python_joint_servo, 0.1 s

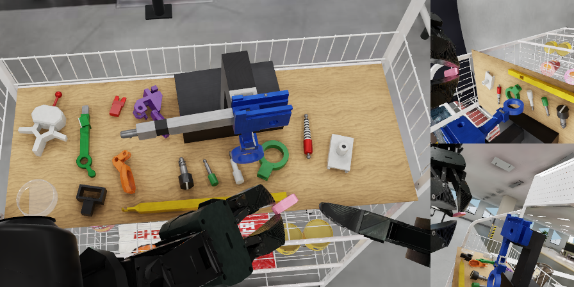R joints -26 -64 64 -95 -114 16 47, 417 -118 183, 36 93 8, 35 -5 -93, 15. L joints -72 45 -85 -130 -111 -50 -17, 418 -45 190, 44 -60 -67, 90 30 32, 11. Camera 239 38 774, 43 -3 -90, -8 -100 0
right.servo_j([-0.454, -1.125, 1.124, -1.663, -1.989, 0.283, 0.818])
right.gripper.move(0.015)
left.servo_j([-1.257, 0.779, -1.486, -2.265, -1.945, -0.868, -0.301])
left.gripper.move(0.011)

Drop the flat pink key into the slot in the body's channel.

right.servo_j([-0.447, -1.137, 1.122, -1.699, -2.002, 0.262, 0.772])
right.gripper.move(0.014)
left.gripper.move(0.000)
